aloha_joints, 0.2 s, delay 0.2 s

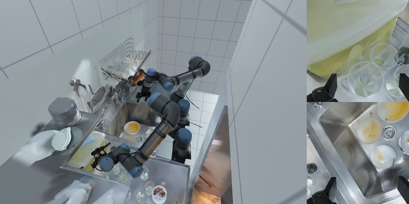R joints -58 -65 -123 -61 92 74, 401 -80 662, 29 23 -93, -63 -69 -36, 88. L joints -38 -112 -96 -67 48 97, 606 453 539, 48 -47 -74, -70 -72 0, 88. Camera 145 985 1604, 10 -75 -66, -99 -13 0
[-0.667, -1.956, -1.679, -1.166, 0.842, 1.688, 1.00, -1.019, -1.126, -2.140, -1.065, 1.613, 1.295, 1.00]

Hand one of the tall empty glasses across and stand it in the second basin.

[-0.667, -1.956, -1.679, -1.166, 0.842, 1.688, 1.00, -1.259, -1.273, -2.325, -0.704, 1.944, 1.749, 1.00]
